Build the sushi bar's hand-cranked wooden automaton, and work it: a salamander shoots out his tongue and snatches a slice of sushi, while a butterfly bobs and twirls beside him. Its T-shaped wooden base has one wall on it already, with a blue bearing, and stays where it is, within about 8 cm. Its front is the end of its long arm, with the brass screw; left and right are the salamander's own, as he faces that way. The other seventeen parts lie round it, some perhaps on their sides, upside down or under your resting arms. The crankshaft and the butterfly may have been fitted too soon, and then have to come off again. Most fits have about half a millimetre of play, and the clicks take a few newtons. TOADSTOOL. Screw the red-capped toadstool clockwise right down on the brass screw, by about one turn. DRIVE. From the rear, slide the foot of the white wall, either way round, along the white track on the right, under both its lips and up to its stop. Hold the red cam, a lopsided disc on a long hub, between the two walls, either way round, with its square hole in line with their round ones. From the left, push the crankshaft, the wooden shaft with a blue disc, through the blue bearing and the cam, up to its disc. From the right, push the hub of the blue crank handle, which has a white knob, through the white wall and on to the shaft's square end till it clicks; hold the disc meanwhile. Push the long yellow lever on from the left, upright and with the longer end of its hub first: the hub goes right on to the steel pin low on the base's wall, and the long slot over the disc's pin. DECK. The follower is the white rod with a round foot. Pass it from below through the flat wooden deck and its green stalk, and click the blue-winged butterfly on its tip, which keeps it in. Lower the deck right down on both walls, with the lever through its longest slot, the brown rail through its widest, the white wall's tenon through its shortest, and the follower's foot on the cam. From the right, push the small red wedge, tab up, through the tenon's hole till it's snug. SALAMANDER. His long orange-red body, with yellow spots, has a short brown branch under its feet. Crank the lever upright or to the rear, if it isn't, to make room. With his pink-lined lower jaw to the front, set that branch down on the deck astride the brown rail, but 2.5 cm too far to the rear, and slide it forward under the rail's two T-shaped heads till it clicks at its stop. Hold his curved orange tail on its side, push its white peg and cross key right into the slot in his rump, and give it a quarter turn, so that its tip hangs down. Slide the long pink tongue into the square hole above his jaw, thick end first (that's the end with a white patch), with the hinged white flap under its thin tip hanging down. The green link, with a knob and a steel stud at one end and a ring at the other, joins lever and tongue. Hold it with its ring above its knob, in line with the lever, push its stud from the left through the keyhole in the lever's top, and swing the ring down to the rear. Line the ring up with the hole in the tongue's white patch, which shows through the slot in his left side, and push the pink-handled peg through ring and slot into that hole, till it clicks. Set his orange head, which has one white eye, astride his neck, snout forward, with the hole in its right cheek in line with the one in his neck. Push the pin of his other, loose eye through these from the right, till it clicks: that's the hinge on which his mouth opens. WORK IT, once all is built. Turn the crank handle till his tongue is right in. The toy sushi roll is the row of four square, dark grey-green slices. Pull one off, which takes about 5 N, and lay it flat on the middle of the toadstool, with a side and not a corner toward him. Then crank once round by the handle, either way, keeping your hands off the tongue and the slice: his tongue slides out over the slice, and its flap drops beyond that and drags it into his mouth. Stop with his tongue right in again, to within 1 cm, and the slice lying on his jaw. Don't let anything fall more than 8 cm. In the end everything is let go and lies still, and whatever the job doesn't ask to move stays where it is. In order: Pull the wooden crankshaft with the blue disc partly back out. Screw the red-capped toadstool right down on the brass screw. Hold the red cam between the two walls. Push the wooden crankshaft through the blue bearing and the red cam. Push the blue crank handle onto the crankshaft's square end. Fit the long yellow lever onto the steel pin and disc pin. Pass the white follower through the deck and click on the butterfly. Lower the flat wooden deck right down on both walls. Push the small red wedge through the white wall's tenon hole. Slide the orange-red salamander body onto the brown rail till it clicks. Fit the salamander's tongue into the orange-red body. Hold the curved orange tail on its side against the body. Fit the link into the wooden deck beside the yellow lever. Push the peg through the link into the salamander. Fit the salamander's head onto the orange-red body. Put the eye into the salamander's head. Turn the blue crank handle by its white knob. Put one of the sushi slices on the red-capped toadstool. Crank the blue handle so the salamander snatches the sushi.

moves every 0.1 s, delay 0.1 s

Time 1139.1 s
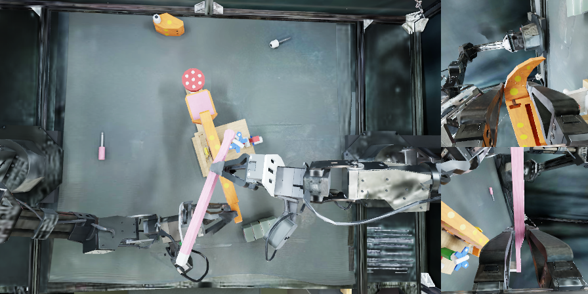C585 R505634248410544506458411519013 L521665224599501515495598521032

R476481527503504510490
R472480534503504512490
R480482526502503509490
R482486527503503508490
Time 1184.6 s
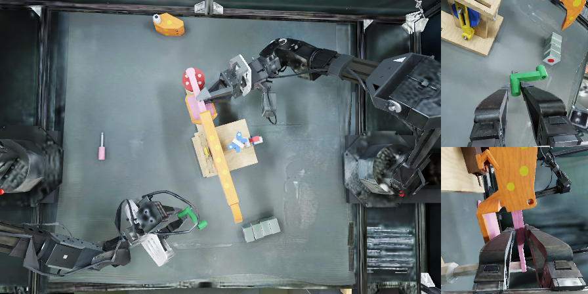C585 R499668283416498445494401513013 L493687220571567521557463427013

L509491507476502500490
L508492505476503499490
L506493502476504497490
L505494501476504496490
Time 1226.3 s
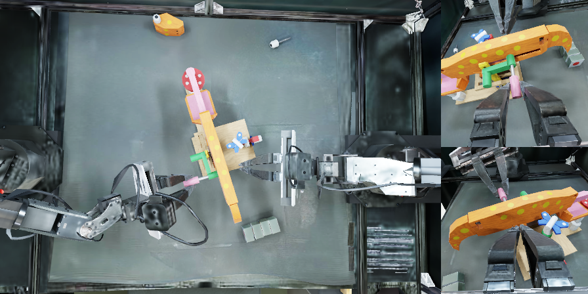C585 R522662248407536501502503600000 L498667239581552528520521404012

R507488508500503496500 L504504506
R507489507499502497500 L503506506
R506489506499502498500 L503505506
R505490507499502498500 L503505506
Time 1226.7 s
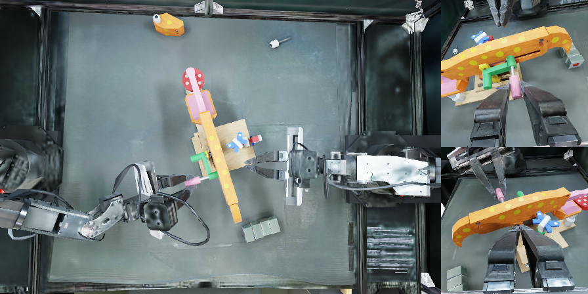C585 R525659249409541502503502600000 L499667240581552528520521404012

R505490507500502497500 L503506506
R503492506 L505505507
R502495505 L507505507
R501497504 L506505508
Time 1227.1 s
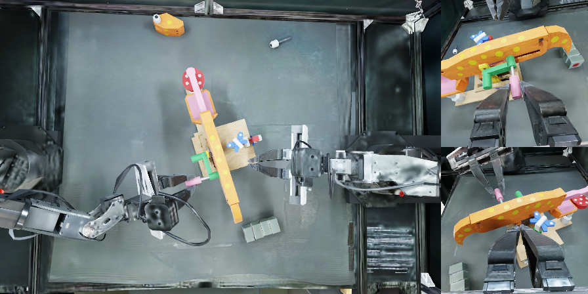C585 R526657249410544502503502600000 L499668239581552528520521404012

R500497504 L504504508
R500497504 L503504508
R500497504 L503504508
R500497504 L503504509
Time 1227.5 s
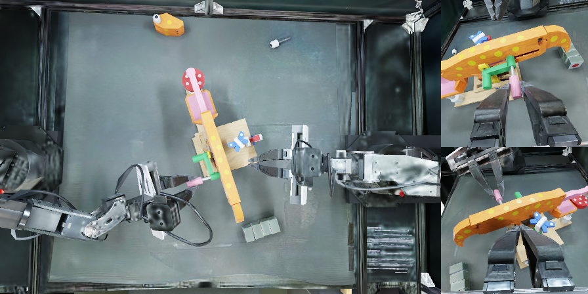C585 R526657250410543503504502600000 L500668239581552528520521404012

R500498503 L503504508
L502503508
L501502506
L501501505
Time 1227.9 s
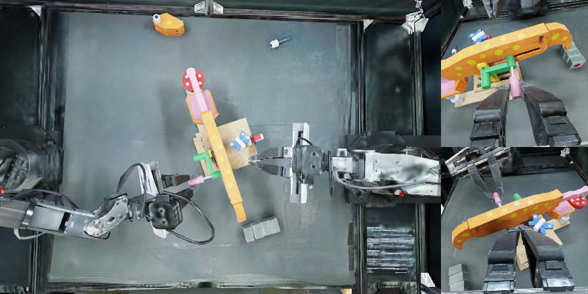C585 R526657250410543503505502600000 L500669240580553528520522404012

L500501504
L500500503
L500500502
hold
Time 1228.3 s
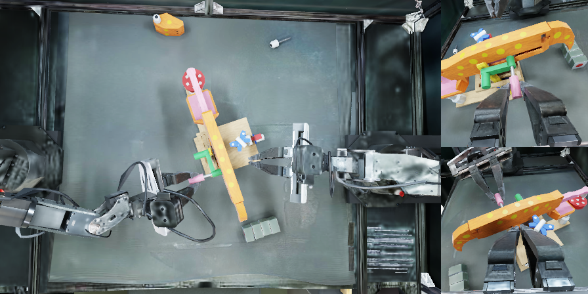C585 R526657250410543503505502600000 L501669241580553529520522405012

hold
hold
R498506499500499503500
R496512499500498506500
R495523498499497507500
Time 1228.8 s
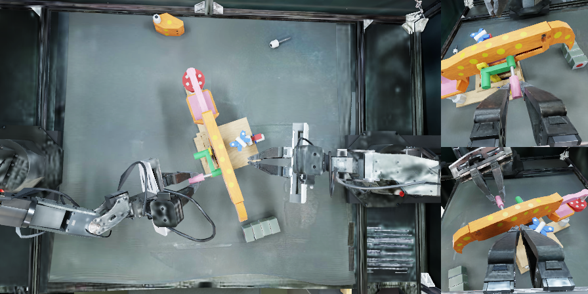C585 R525656250408538503504503600000 L501669241580553529520522405012

R495528497500496507500
R498522496500496504500
R499520496500497504500
R499521497499498504500
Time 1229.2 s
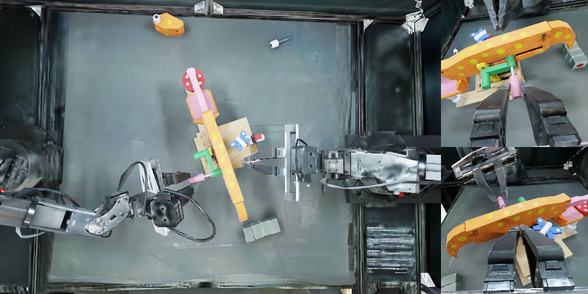C585 R522661249405530499500503600000 L501669241580553529520522405012

R499521497499498504500
R501517499
R501515499499499501500 L500499499499499500490
R499513497 L500499500498498500490
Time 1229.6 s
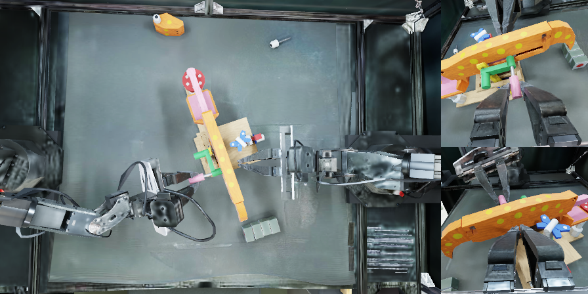C585 R521665249403524497498504600000 L501669241580553529521522405012

R498513496500499500500 L500499498498498501490
R500511497 L500499498
R498508495 L498500494498498501490
R497507494 L498500492497498501490
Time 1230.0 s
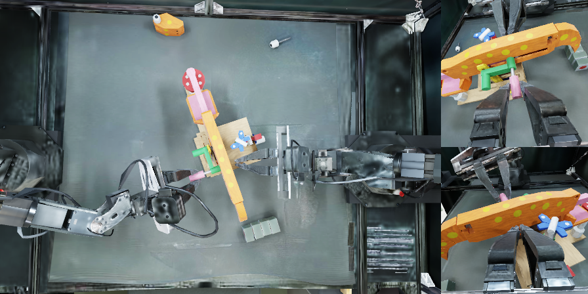C585 R520667249403524498498503600000 L501668243578554532524521405012

R497505494 L499501491
R499503494 L499501489
R500503495 L499501489
R501504495 L499500489
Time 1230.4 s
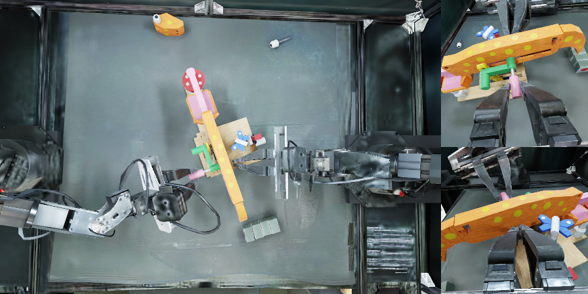C585 R519667249403524498499504600000 L501668243577554533527519406012

R501504495 L499500490
R501504495 L499500490
R501503495 L500499492
R501502497 L500500496
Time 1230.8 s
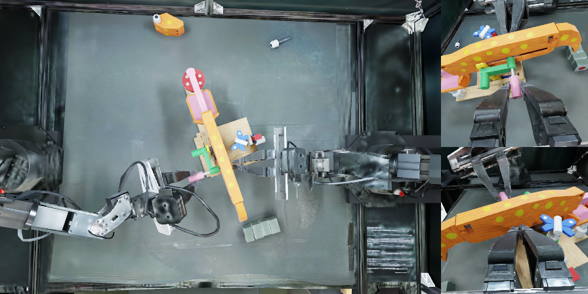C585 R519668248403524497498504600000 L500669241577555532526519405012

R501502498 L500500498
R501502500
R501502500
hold
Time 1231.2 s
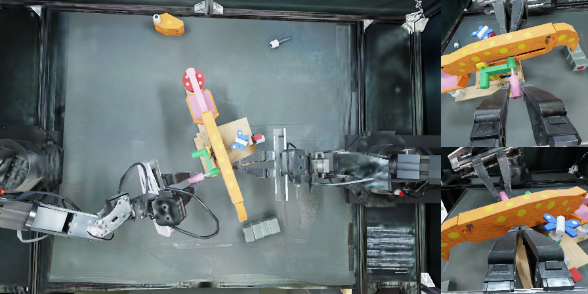C585 R519668248403524497497504600000 L500669241577555532525519405012

hold
R501502500
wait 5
R500500500 L502500501
L503500502501499500490
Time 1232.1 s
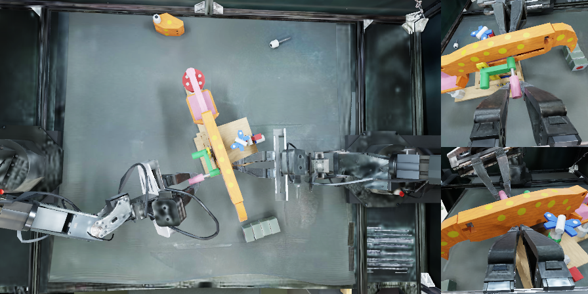C585 R519668248403524497497504600000 L500668241578555531525519405012

R499500499 L505500503
R498498499 L505501503501499499490
R498499499 L505501504
L506501505
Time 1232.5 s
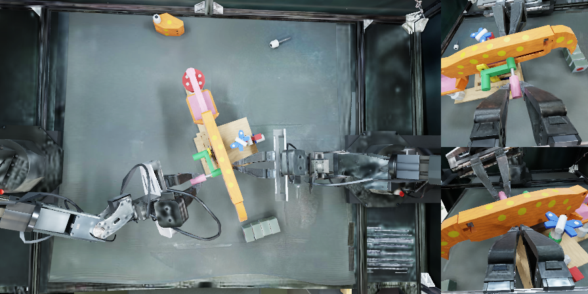C585 R519668247403525497497504600000 L502668241578554532525520405012

R498498500 L505501503
R498498500 L503501504
R498498500 L502501504
R498498500 L501501505
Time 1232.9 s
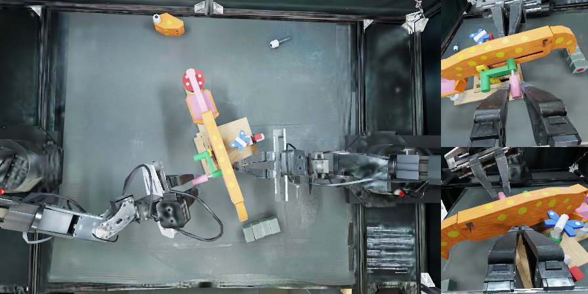C585 R519668248403525497497504600000 L503669241578554532525520405012

R498497500 L501500504
R499497500 L501500504
R499498500 L501500504
L500500503
hold
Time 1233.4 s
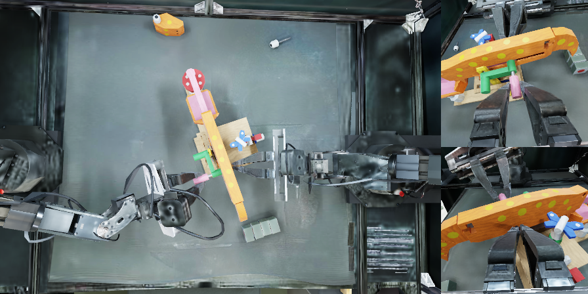C585 R518668248403525497497504600000 L503669241578554532525520405012

hold
L499501502
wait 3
L501500501
R499500500 L503500502
R498500499 L505500501
R498500499 L506500501
R499501498 L506500502
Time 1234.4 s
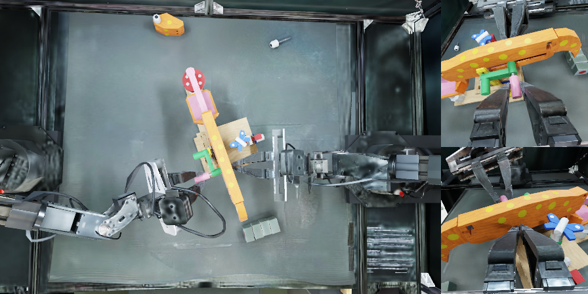C585 R518668247403524497497504600000 L504669242578554532526519405012

L507500502
L505500501
L503500500
R500502499 L503500500
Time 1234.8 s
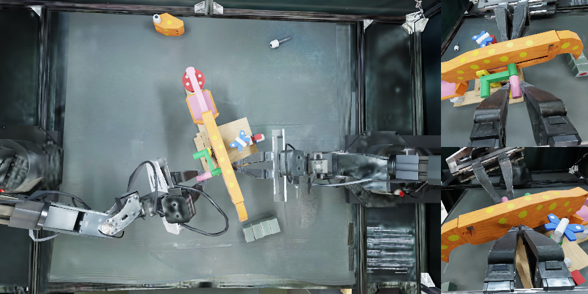C585 R518668247403524497498504600000 L505669242578554533527519405012

L503500500
L503500500
L503500500
R500503499 L503500500
R500502499 L504500500
L503500500
R500502499 L503501501
R499502499 L503500500
R500502499 L503500500
R500502499 L503500500
L503500500
R500501500 L502500500
R502500500 L500500500500500500490
L500500500500500500516
L500500501500500500516
L500500500500500500513
hold
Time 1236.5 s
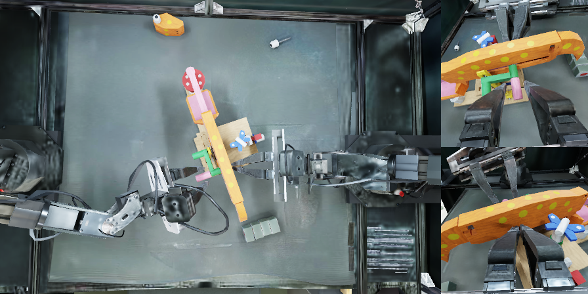C585 R518668247403524496497503600000 L505669243578554533527519406027

L500500498
L500500498
L500500498
R509499503 L491494495
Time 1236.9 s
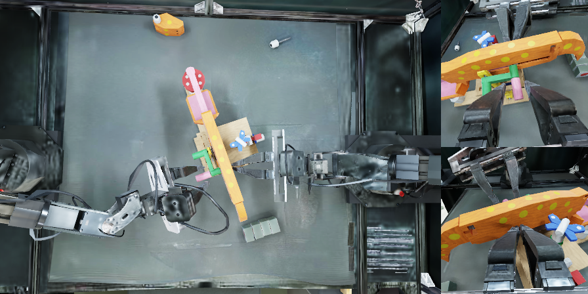C585 R518668247403524496497503600000 L505669243578554533527519406027

R516498505 L483488491
R513499506 L484489491
R513500507 L483490490
R513501506 L482492493
